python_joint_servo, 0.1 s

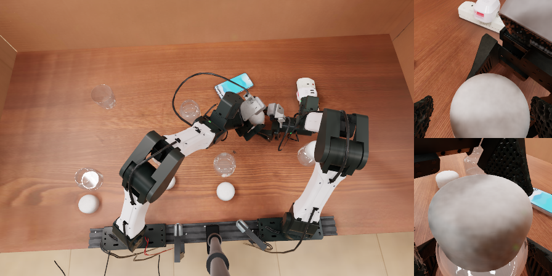R joints -14 122 57 -14 -73 -79, 370 -180 48, 29 92 -28, 95 -30 0, 76. L joints -44 122 75 10 18 12, 376 -166 85, 35 -74 -57, -90 -44 2, 91. Camera 4 4 930, 33 0 -94, -5 -100 -1
right.servo_j([-0.241, 2.132, 1.002, -0.242, -1.282, -1.371])
right.gripper.move(0.076)
left.servo_j([-0.762, 2.131, 1.306, 0.180, 0.310, 0.214])
left.gripper.move(0.091)

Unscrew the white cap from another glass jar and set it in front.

right.servo_j([-0.235, 2.128, 1.001, -0.262, -1.272, -1.384])
right.gripper.move(0.062)
left.servo_j([-0.733, 2.042, 1.306, 0.079, 0.402, 0.313])
